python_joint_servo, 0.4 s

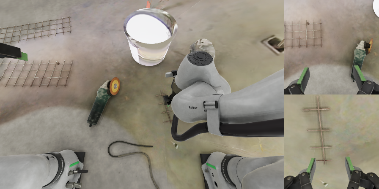R joints 15 -6 22 -158 6 150 20, 302 -166 96, -5 -2 -100, 21 -98 0, 60. L joints 5 -62 5 -161 0 126 10, 349 432 395, 46 0 -89, 0 -100 1, 86. Camera 77 4 721, 40 0 -91, 1 -100 0
right.servo_j([0.258, -0.098, 0.377, -2.765, 0.113, 2.623, 0.351])
right.gripper.move(0.060)
left.servo_j([0.089, -1.079, 0.088, -2.805, 0.006, 2.199, 0.178])
left.gripper.move(0.086)

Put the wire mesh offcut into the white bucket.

right.servo_j([0.264, 0.014, 0.392, -2.705, 0.059, 2.654, 0.420])
